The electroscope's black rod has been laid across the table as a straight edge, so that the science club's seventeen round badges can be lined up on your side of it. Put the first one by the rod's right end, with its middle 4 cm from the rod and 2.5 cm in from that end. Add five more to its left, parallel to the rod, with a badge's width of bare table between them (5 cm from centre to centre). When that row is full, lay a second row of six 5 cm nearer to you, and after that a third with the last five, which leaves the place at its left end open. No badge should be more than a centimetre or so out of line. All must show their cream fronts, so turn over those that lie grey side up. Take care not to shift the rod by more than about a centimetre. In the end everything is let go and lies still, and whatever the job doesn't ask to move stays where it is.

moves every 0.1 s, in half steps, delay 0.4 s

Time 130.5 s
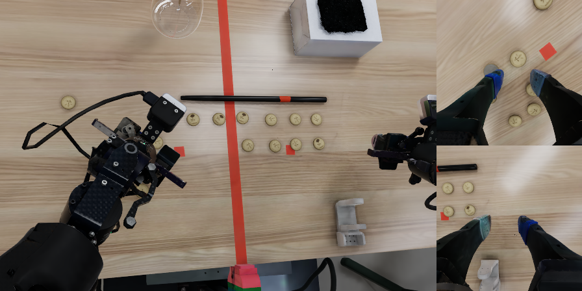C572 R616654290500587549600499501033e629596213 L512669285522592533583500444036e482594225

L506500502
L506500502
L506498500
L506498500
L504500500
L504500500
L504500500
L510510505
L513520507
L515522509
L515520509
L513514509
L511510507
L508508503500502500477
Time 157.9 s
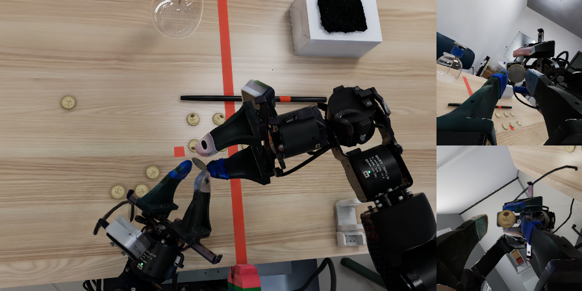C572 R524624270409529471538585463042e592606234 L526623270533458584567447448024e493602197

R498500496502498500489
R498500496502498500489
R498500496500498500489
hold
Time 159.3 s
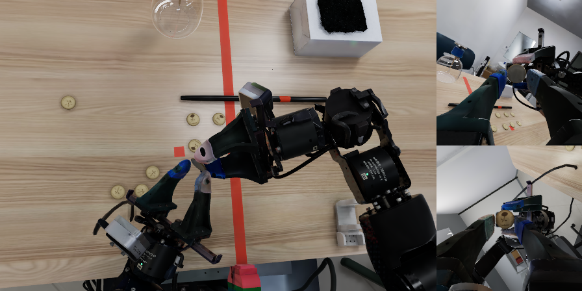C572 R524624269409529471539584463023e592606234 L525623270533458585567447448032e493603197

R523508514506500495490 L481506492494498504500
R533514515511498489490 L474512498487496507500
R551526514517496483490 L463522509481492511500
R561532513522494480490 L455528514475490516500
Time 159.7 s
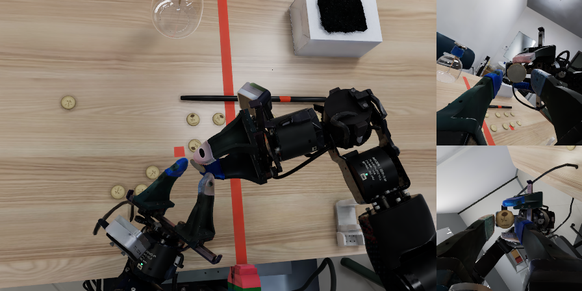C572 R523624269409529470539585464023e592606234 L525623270533458584567448448038e493602197

R567538511524492474490 L450532520470490518500e462474495
R569538510526490472490 L450532522468490520500e460472499
R544520508517494483490 L469518514481496513500
R544522508517494483490 L471518516481496513500
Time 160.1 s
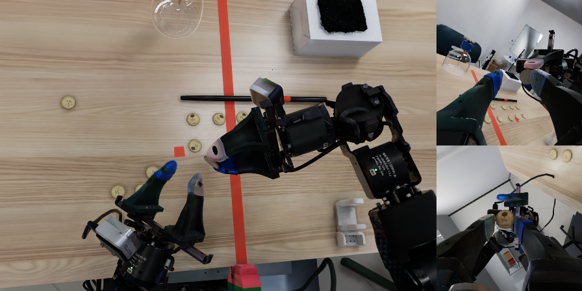C572 R530628271412538471546584471023e596605235 L521626271533469589571446455038e490600195

R556532506524492478490 L462530523473492516500
R572542508528492472490 L451530530468488520505
R570542504526492474490 L451530530468490520505
R568542503526492474490e553486490 L454530528470490520500
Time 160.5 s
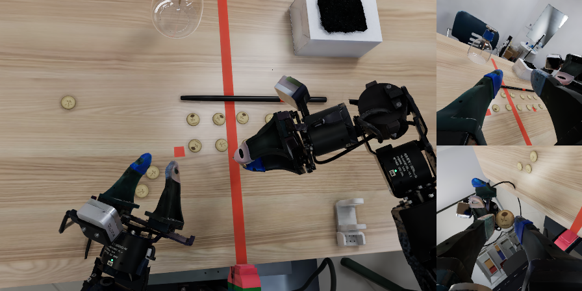C572 R541634272421555473559579486023e603604236 L514633274530489595579447469038e485596195

R568542503526492472490e555482490 L451530532470490520500
R572542504526490472490 L453524536470490518500
R568540503526490474490 L451522538472490520500
R570540504526492472490 L453522538472490520500
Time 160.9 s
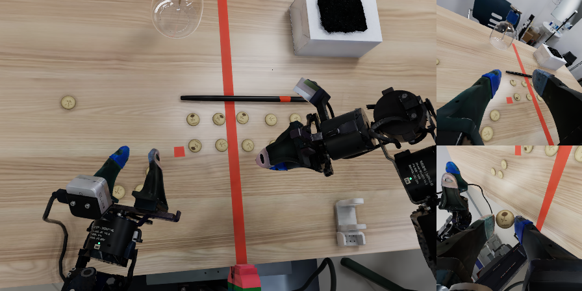C572 R553642273433572480572569504023e610603234 L507641279524516596587452486042e481593196

R568540503526492472490 L453522538472490520500
R568540503526490474490 L453520540472490518500
R568540501526490474490e536482479 L452522542472490518500
R570540502526492472490 L453524540470490520500
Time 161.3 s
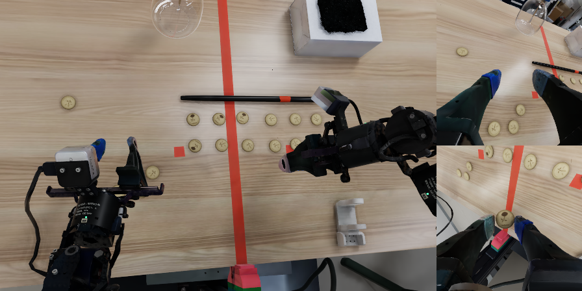C572 R566650275449585491583552521023e619600231 L498649284514542590593464503042e479592199

R570538502526492472490 L454524542470490520500
R562538503524492476490 L464524545475492516500
R556540505520492478490 L468524546479492514500
R544538506516494481490 L475524542483494513500
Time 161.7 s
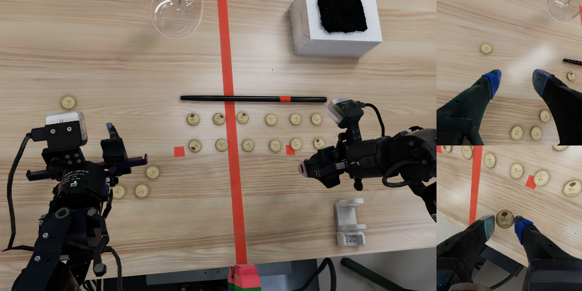C572 R580658276466594506589530534023e625598227 L488656289501563578596479516042e478593206

R542538505513496483490 L479522540487494511500
R528532506509496489490 L487518533492496505500
R518528505505498492490 L494516530496498502500
R507518507 L500512522
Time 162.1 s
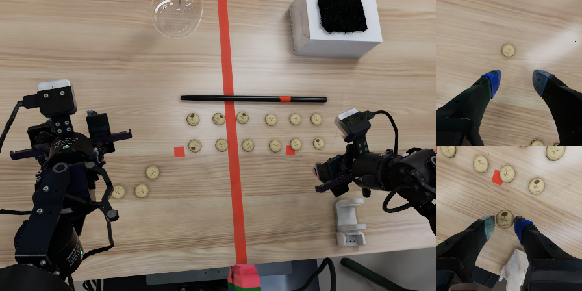C572 R590666278480596521590509543023e628596224 L480664295488577563597495524042e480595216

R501512508 L503508516
R501504510 L505502510
R500502506 L503500508
R502500504 L504498506
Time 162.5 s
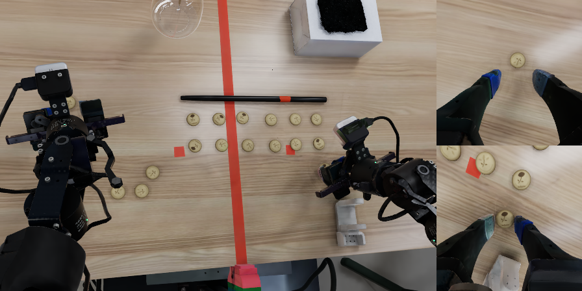C572 R596672278487596526589500545023e627597223 L476668299483580557596501527042e484596224

R502500504 L504498504
R502498504500500500514 L504498504
R502498504500500500510 L502498504
R502498504502500500507 L504498504
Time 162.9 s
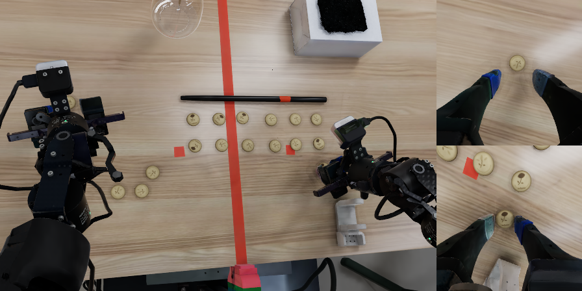C572 R595673279487596526589500545023e627597224 L476669300483580557596501527042e485597226

R504500504 L504498504
L502498504
L502498504
R504490502 L502498504
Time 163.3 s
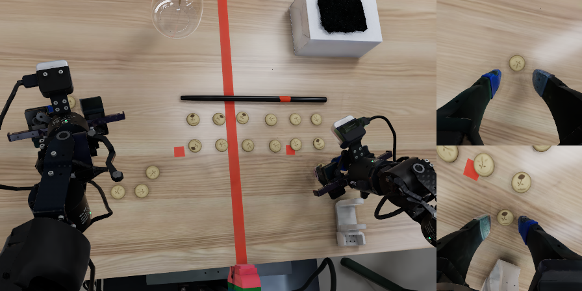C572 R595673279487596526589500546033e626598224 L477669300483580557596501527042e485597226

R506482502500502500500 L504496504
R514474505502508500500 L504496504
R527472508504514498500 L502498504
R545472510506520498500
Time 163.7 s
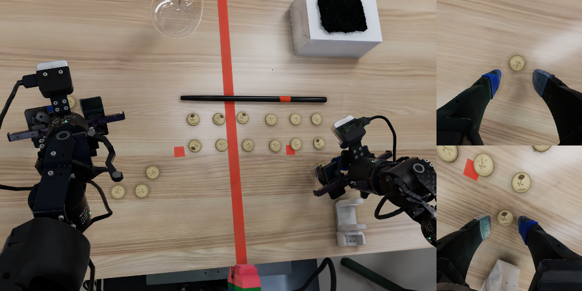C572 R595673279487596526589500546033e627597224 L477669300483580557596501527042e485597226

R555472510508524501500 L502498504
R569472514510528501500
R569472514512530501500
R573472516512532499500e512488471
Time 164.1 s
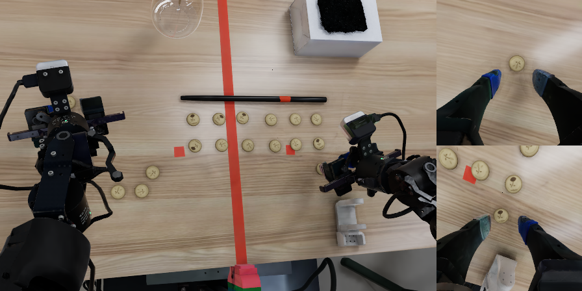C572 R598669281488595529591500541033e629596223 L477669300483580557596501527042e485597226

R571472514510532501500e510492473
R569472514510534501500
R565474513510530501500
R543480510508518501500
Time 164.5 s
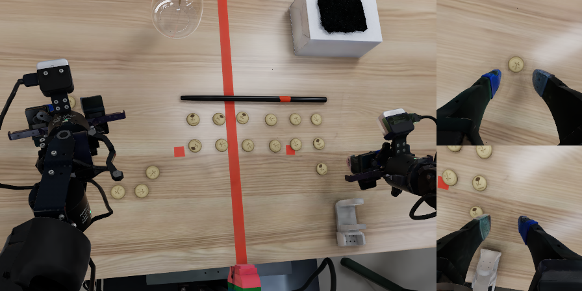C572 R610664283493593536598498522033e633592219 L477669301483580558596501527042e485597226

R538484507506516498500
R538486505504516498500
R537484509506514498500
R528488506504510500500
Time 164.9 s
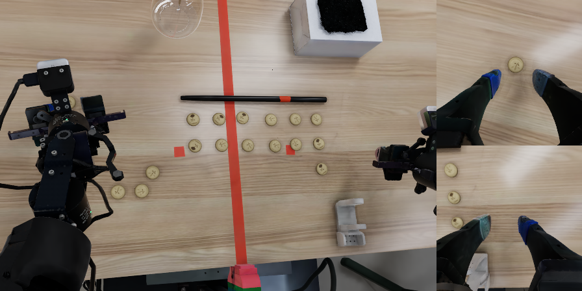C572 R622659286500590543600499502033e635591215 L477669301483580558596501527042e485597226

R522492504502510500500
R524492502502510498500
R524492502502508498500
R522492504502508498500
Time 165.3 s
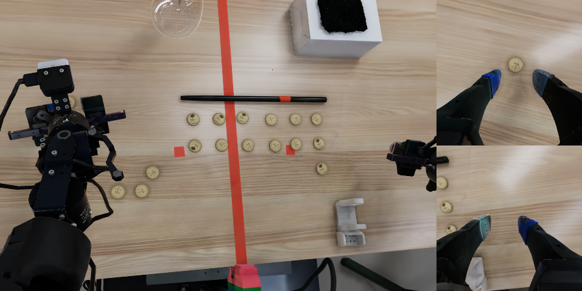C572 R627656287504589546600499493033e636590214 L477669301483580558596501527042e485597226

R520494504502506498500
R518494503502506500500
R520494502502508500500
R516494501502506498500
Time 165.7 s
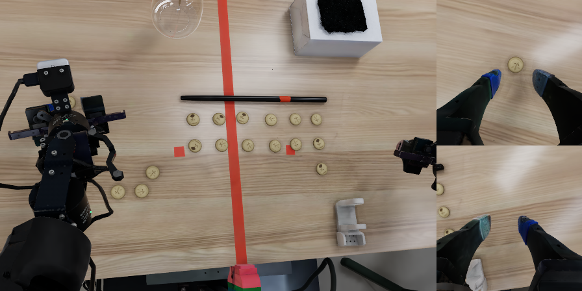C572 R630655288506588547599500488033e636589213 L477669301483580558596501527042e485597226

R510496501
R506498500
R506498500
R506498500
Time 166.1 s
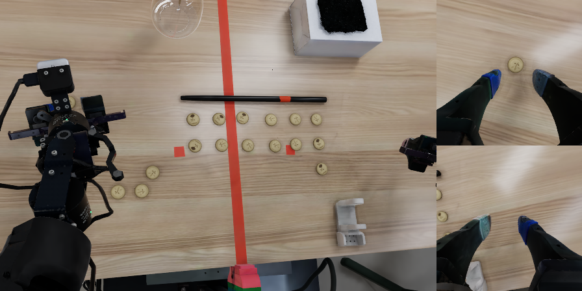C572 R632654288507588547599500484033e636589213 L477669301483580558596501527042e485597226

R506498500
R506498500
R506498500
R506498500
R506498500
R504498500
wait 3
L500510504
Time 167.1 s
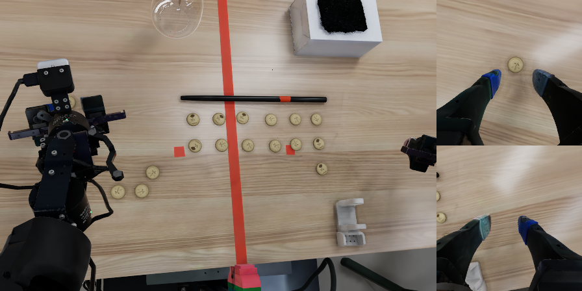C572 R633654288508588548599500483033e636589213 L477669301483580558596501527042e485597226

L497520508
L499524510
L501520514
L501514512
L501508510
L502506504498500500470
